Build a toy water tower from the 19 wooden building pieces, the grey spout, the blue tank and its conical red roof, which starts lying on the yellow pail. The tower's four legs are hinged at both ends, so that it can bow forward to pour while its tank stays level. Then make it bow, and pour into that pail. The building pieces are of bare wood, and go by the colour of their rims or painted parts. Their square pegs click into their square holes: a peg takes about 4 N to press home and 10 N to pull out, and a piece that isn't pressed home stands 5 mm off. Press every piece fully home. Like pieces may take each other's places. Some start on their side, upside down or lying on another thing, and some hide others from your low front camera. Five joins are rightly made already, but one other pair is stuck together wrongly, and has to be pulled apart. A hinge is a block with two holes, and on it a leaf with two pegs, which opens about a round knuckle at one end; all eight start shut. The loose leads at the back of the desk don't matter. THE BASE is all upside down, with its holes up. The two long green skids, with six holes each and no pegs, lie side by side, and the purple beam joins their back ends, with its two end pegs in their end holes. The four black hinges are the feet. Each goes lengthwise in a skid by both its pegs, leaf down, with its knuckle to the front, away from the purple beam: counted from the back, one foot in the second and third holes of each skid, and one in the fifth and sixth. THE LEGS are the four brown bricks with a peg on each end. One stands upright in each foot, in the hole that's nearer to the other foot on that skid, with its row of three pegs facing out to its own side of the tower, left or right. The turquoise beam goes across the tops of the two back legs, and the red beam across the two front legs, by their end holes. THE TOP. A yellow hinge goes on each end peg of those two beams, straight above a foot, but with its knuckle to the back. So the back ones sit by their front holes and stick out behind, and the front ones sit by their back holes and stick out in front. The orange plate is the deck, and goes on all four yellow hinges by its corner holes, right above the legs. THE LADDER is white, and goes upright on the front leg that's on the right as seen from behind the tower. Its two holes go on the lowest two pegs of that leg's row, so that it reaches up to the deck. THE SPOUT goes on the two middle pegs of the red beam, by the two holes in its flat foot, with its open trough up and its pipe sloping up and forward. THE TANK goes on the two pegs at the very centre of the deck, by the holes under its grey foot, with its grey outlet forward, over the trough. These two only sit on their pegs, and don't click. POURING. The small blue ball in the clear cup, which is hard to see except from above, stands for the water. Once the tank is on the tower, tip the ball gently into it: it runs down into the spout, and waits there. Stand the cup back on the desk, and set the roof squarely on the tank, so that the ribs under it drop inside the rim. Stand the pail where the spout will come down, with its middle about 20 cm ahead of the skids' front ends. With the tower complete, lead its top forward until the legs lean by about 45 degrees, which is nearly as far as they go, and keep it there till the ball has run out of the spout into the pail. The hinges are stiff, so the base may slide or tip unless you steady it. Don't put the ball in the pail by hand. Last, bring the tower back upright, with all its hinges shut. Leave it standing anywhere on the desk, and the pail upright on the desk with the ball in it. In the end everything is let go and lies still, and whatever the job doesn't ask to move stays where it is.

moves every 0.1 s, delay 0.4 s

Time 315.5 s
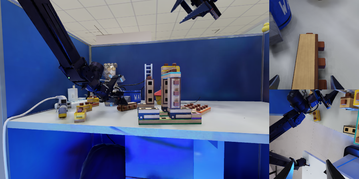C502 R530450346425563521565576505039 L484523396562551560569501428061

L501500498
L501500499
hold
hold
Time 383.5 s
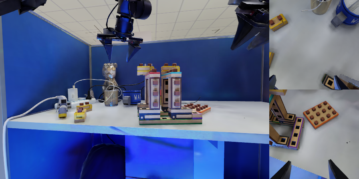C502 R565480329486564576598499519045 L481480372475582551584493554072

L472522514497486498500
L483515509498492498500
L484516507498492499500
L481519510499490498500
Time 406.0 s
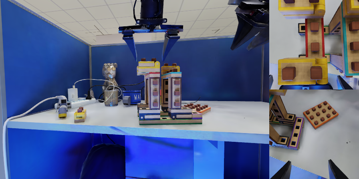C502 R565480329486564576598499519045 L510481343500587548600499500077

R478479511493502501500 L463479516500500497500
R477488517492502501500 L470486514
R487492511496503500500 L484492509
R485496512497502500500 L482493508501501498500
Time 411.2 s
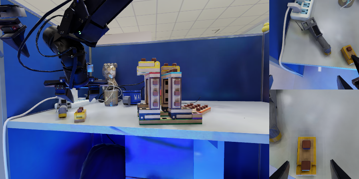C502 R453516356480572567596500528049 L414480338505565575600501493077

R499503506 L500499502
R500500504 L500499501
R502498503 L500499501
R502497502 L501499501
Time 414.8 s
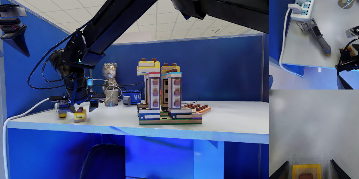C502 R449527366482570569597500526049 L414480338505565576600501493077

R499506498499499500487
R499506498498499500487
R499498498
R499490498
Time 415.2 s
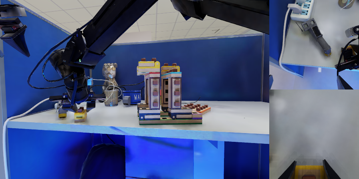C502 R449527367481570569596500527031 L414480338505565576600501493077

R499483498
R499479498
R499485498
R499494498
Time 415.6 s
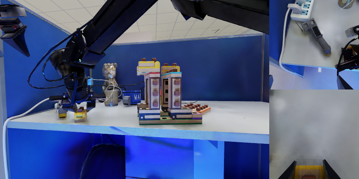C502 R449526366481571568596500527031 L414480338505565576600501493077

R499500498
R498501498
R498501498
R498500498
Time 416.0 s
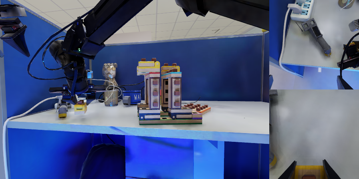C502 R449520367481571568596500527031 L414480338505565576600501493077

R498501498
R498501498
R498501498
R498501498
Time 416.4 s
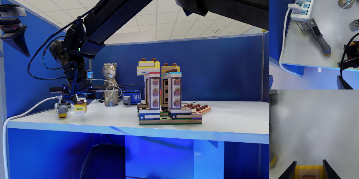C502 R449520367481571568596499527031 L414480338505565576600501493077

R498501499
R498501498
R498501498
R498501498
R498501499
R498501498
R498501499
hold
hold
R499501499
R499501499
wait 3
R504478500499497499490
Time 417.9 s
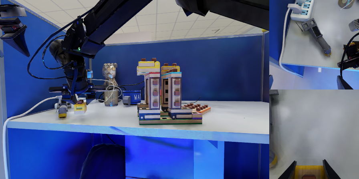C502 R449520366481571568596500527031 L414480338505565576600501493077

R509456502498494497490
R520442505496489495490
R528442506494486494490
R535456502491483491490
R540466500491482490490
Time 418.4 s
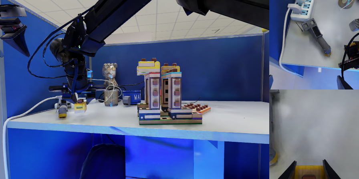C502 R450515366480573565595499531031 L414480338505565576600501493077

R541470495491480491490
R539470492492479493490
R538471488492478495490
R539474487493477496490
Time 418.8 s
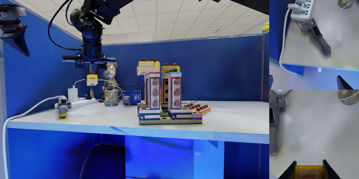C502 R459495369474579556589497545031 L414480338505565576600501493077

R536478486494478497490
R532481485495480498490
R523486486495484499490
R523487485496484501490
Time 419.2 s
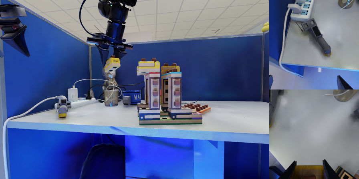C502 R475483367469586541576496565031 L414480338505565576600501493077

R527486483496482502490
R522487485497484502490
R523488485498484503490
R526489483498482504490
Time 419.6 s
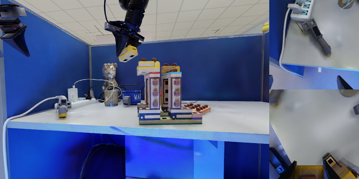C502 R487476364463588529560499580031 L414480338505565576600501493077

R519489483498485505490
R519491482499484506490
R525492482499482507490
R516493484499485506490
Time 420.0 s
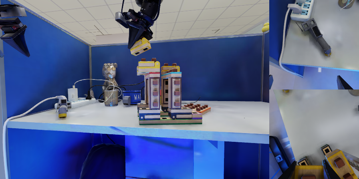C502 R499469358455587517541503591031 L414480338505565576600501493077

R518496485501485508490
R522500483502483510490
R525508484504482512490
R525516488505484511490
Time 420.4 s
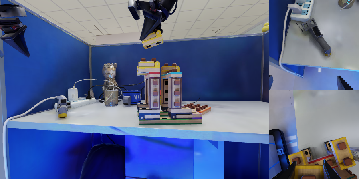C502 R507466354447584510527505596031 L414480338505565576600501493077

R518517492505487509490
R510516495503491507490
R505515495502494506490
R503514496500496505490
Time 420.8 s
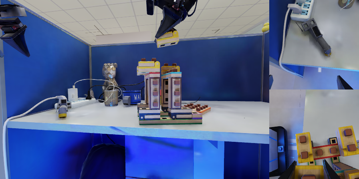C502 R518467349438579503509504600031 L414480338505565576600501493077

R501511497500497504490
R501508498500498504490
R500507497499499504490
R500505497499499504490
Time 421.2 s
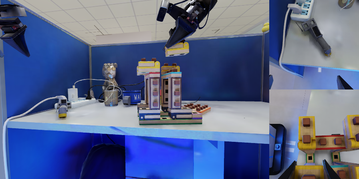C502 R523475347434575499499500600031 L414480338505565576600501493077

R499505497499498503490
R499505497499498503490
R499506496499499503490
R499504497498499504490
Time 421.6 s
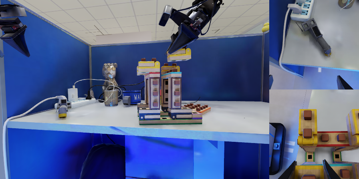C502 R525479347434575499498499600031 L414480338505565576600501493077

R498500498499499504490
R497499497498499503490
R496499497498499503490
R496499497498500503490
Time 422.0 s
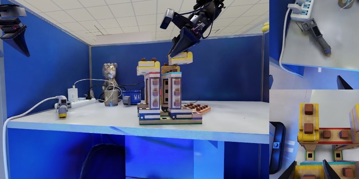C502 R526481347434575499497498600031 L414480338505565576600501493077

R496499497498500503490
R497499497498500503490
R497500497498499503490
R496500496498499503490
R496499496498499503490
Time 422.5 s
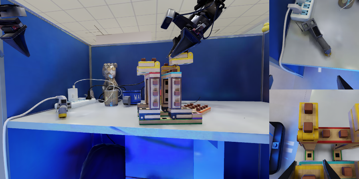C502 R526481347433575500497498600031 L414480338505565576600501493077

R497499497497500503490
R497499497498500503490
R496499496498500503490
R496499496498499503490
R496499497498499503490
R497499497497500503490
R497499497497500503490
R496499497497499503490
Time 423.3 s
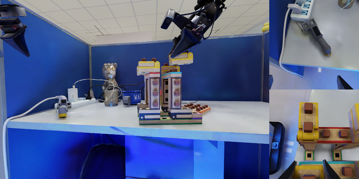C502 R526481347433575500497497600031 L414480338505565576600501493077

R496499497497499503490
R496500496497500503490
R496500496497500503490
R497500497498500503490
R497499497498499503490
R496499497498499503490
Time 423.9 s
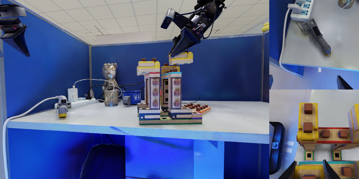C502 R526481347433575500497498600031 L414480338505565576600501493077

R496499497498499503490
R496499497497500503490
R498500498498500502490
R499500499499500501490
R498503498499500503490
R497505497498500505490
R496506496496500506490
R495505496496499508490
R495502496497499507490
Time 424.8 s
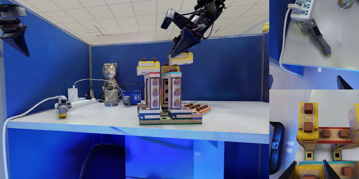C502 R526482347433575500497497600031 L414480338505565576600501493077

R496501497497499505490
R496500497498500503490
R496500497498500503490
R496500498498500503490
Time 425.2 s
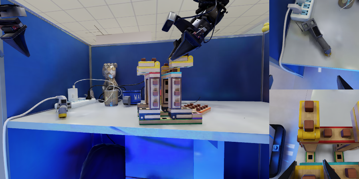C502 R526484346430572499497499600031 L414480338505565576600501493077

R497499497498499503490
R497499497498499503490
R497499497497500503490
R497499497497500503490
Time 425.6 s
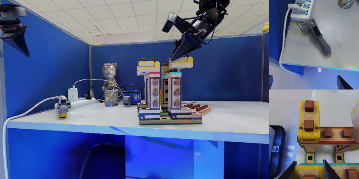C502 R526484347430571499497498600031 L414480338505565576600501493077

R496499497497500503490
R496499497497499503490
R497499497497499503490
R497500496497500503490
R496500496497500503490
R496500497498500503490
R497499497498499503490
R497499497498499503490
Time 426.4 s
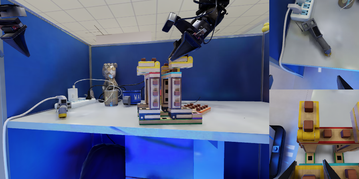C502 R526484347430571499497499600031 L414480338505565576600501493077

R497499496498500503490
R496499497497500503490
R496499497498500503490
R497499497498499503490
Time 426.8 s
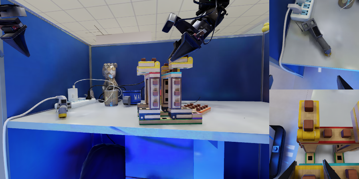C502 R526484347430571499497499600031 L414480338505565576600501493077

R497499497498499503490
R497499496497500503490
R496499497497500503490
R496499497497500503490
R495498496497500504490
R495497495496500505490
R495497495496500505490
R495498495496499505490
R496499496496499504490
R496499496497500503490
R497499497497500503490
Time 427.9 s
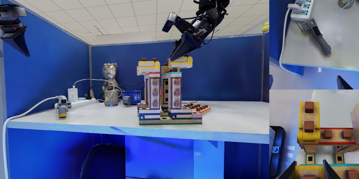C502 R525483346429570499497499600031 L414480338505565576600501493077

R497499497497500503490
R497499497498500503490
R497499497497500503490
R497499497498500503490
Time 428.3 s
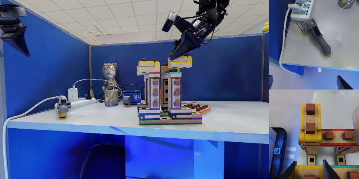C502 R525483346429570498497500600031 L414480338505565576600501493077

R497499497498500503490
R497499497498500503490
R497499497497500503490
R497499497497500503490
R497499496497500503490
R497499496497500503490
R497499497497500503490
R497499497497500503490
R497499496497500503490
R497499496497500503490
R497499497497500503490
R497499497497500503490
R497499496497500503490
R497499496497500503490
R497499497497500503490
R497499497497500503490
R497500496497500503490
R497501496497500503490
R497501497497500503490
R497501497497500503490
R497501497497500503490
R497502497497500503490
R497502498497500503490
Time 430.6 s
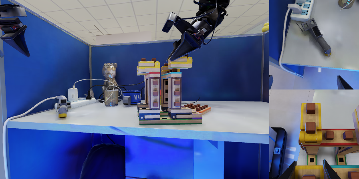C502 R525484346429570498497500600031 L414480338505565576600501493077

R497503498497500503490
R497502497497500503490
R497502497497500503490
R497501497497500503490
R497501497497500503490
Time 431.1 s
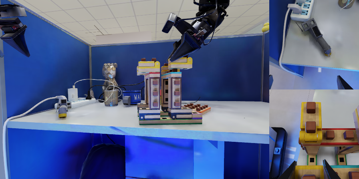C502 R525484346429570498497500600031 L414480338505565576600501493077

R497500497497500503490
R497500497497500503490
R497500497497500503490
R497500497497500503490
R497500497497500503490
R497500497497500503490
R497500497498500502490
R499501498
R499501498
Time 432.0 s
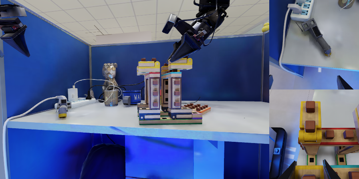C502 R525485346428569498497501600031 L414480338505565576600501493077

hold
hold
hold
hold
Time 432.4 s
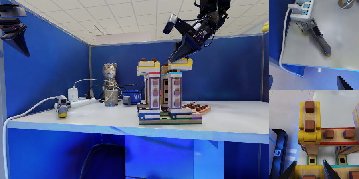C502 R525485346427568497498501600031 L414480338505565576600501493077

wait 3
R500501499500499499490
R499504500501499497490
R500505499501499497490
R502506500500500496490
R504507500499501496490
R504509499499500496490
R505510499499500496490
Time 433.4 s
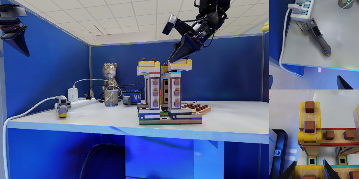C502 R524486346427569497497501600031 L414480338505565576600501493077

R505511499499500495490
R507515499498500494490
R509519498497500492490
R511523498496501491490
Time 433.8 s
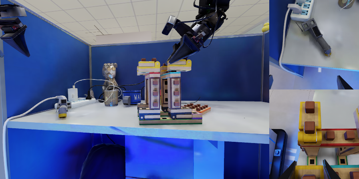C502 R524486346427569497497501600031 L414480338505565576600501493077

R513526497495501489490
R513525497496501489490
R513525497496501488490
R510519498497500490490
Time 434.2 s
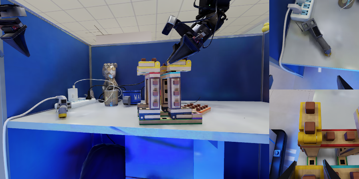C502 R524486346427568498497501600031 L414480338505565576600501493077

R508514499498500492490
R506510500499500494490
R504506500500500495490
R505508500500500495490
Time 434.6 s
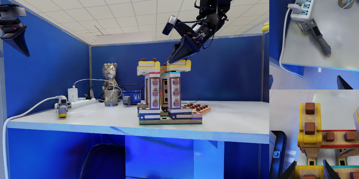C502 R524486346426567498498500600031 L414480338505565576600501493077

R505508500499500495490
R505508500499500495490
R505508500499500495490
R505508500499500495490
R505508500499500495490
R505508500500500496490
R505508500500500496490
R505508500499500496490
R505507500499500496490
R505507500499500496490
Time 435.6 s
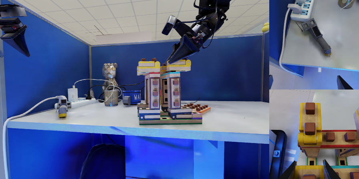C502 R524486346427568498497501600031 L414480338505565576600501493077

R505507500499500496490
R505507500500500496490
R505507500500500496490
R505507500499500496490
R505507500499501496490
R505507500500501496490
R505507500500500496490
R505507500499500496490
R505507500499500496490
R505507500499500496490
R505507500500500496490
R505507500500500496490
R505507500500500496490
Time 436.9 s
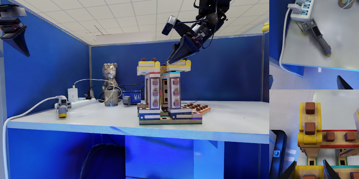C502 R524486346427568498497500600031 L414480338505565576600501493077

R505507500500500496490
R505505500500500497490
R504502501500501498490
R504502500
R505504500499501498490
R505506500499500497490
R505507499498500496490
R505508499498500496490
R505509499498501496490
R507514498497501495490
R510519498496501493490
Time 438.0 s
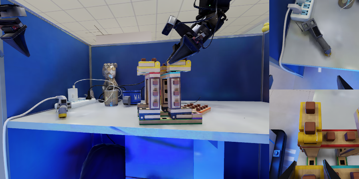C502 R524486346427568498497500600031 L414480338505565576600501493077

R511522497495500492490
R513527496494498490490
R513527496493502489490
R513526496494506489490
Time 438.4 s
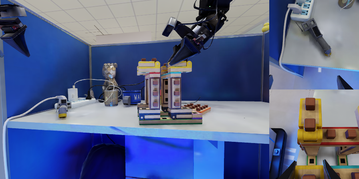C502 R525487346427569498497500600031 L414480338505565576600501493077

R514526497495505488490
R514525497494504487490
R514526496494499487490
R515526496494496487490
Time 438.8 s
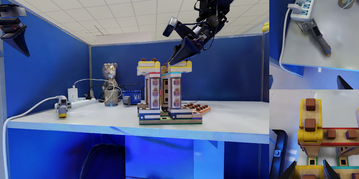C502 R525487346426567498498501600031 L414480338505565576600501493077

R515526496494498487490
R515526496495502487490
R512519498497502490490
R508512499498502492490
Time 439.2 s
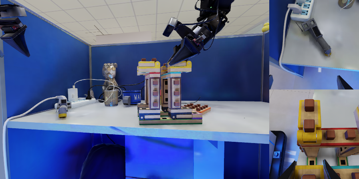C502 R524487346426567497497501600031 L414480338505565576600501493077

R506507500499501495490
R503502501500501497490
R503502500500501497490
R504503500500501497490
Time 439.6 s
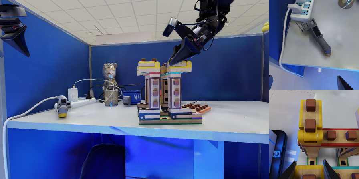C502 R524487346426567497496501600031 L414480338505565576600501493077

R504503500500501497490
R504503500499501497490
R504503501499501497490
R504503500499501497490
R504503500500501497490
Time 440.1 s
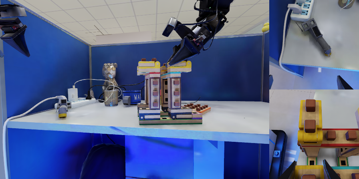C502 R524487346426567497497501600031 L414480338505565576600501493077

R504503500500501497490
R504503500499501497490
R504503501499501497490
R504503500499501497490
R504503500499501497490
R504503500500501497490
R504503500500501497490
R504503500499501497490
R504503501499501497490
R504503500499500497490
R504503500
R504503500
R504503500
R504503500
R504503500
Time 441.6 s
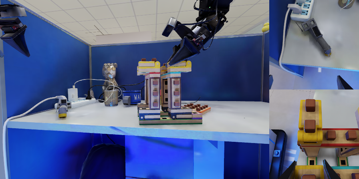C502 R524487346427568497497501600031 L414480338505565576600501493077

R503503500
R502502499
R502502499
R504505500499501500490
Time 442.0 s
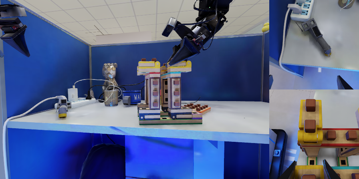C502 R524487346427568497496501600031 L414480338505565576600501493077

R506508500499502501490
R507513499498502499490
R508518498496501495490
R508517498497501493490
R508518498496501493490
R508519498496501492490
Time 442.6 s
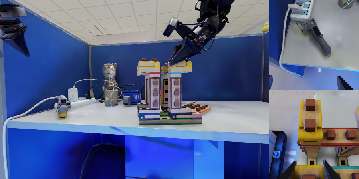C502 R525487346425566498498500600031 L414480338505565576600501493077

R506514499497501494490
R504509500499501496490
R503506500499501497490
R502503501500501499490
R502503501
R502503501
R501503500
R501503500
R501503501
R502503501
R502503501
R501503501
R501503500
R502503500
R502503501
R501503500
R501503500
R501503501
R502503501499500498515
R502503501499500498515
R500501501500500500510
R495493504504500505500
R495492504504500505500
